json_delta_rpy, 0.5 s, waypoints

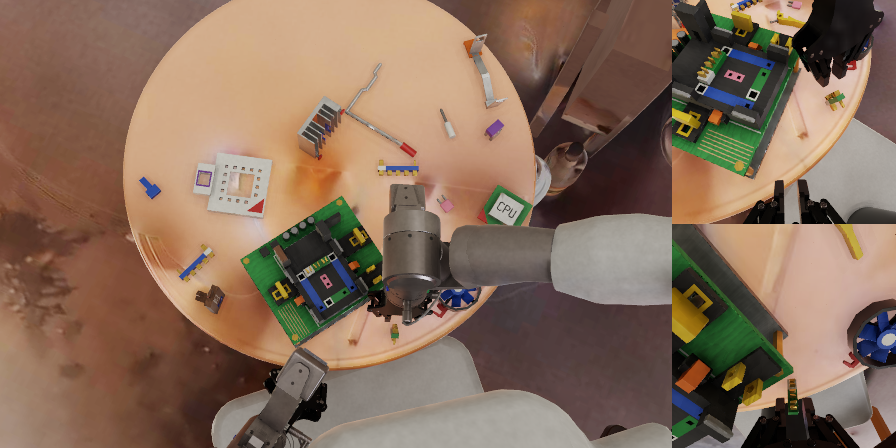R 238 -99 57, -15 7 -99, -38 -93 -1, 16. L 198 39 67, 44 -55 -71, -78 -62 0, 12. Camera 113 32 1304, 22 -7 -97, -30 -95 0

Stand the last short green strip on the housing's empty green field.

{"right": {"position": {"x": -8.7, "y": 3.8, "z": -33.9}, "rotation": {"roll": 0.1, "pitch": 0.5, "yaw": -0.1}}, "left": {"position": {"x": 0.2, "y": -0.1, "z": -0.1}, "rotation": {"roll": 0.1, "pitch": 0.0, "yaw": -0.1}}}
